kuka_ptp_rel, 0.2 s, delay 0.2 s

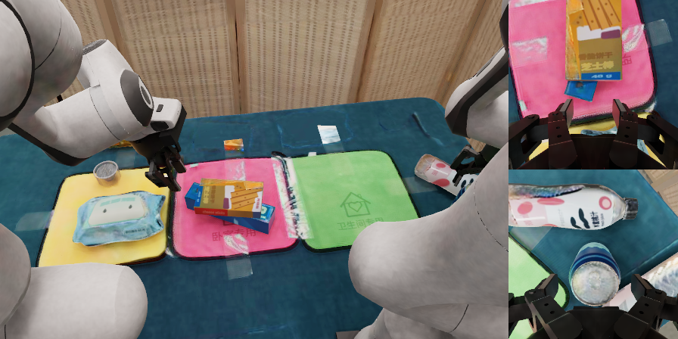R joints -26 -8 -16 -157 -5 149 -41, 297 -512 113, 0 0 -100, -67 -75 0, 85. L joints 1 -8 -11 -155 -32 143 71, 383 146 125, -5 -29 -96, -99 16 0, 47. Camera -183 -1 771, 66 -3 -75, -7 -100 -2

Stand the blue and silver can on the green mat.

R: PTP_REL {A1 0.21, A2 1.62, A3 -0.06, A4 -0.17, A5 0.77, A6 1.72, A7 -0.54}
R: GRIP(85.0)
L: GRIP(46.3)
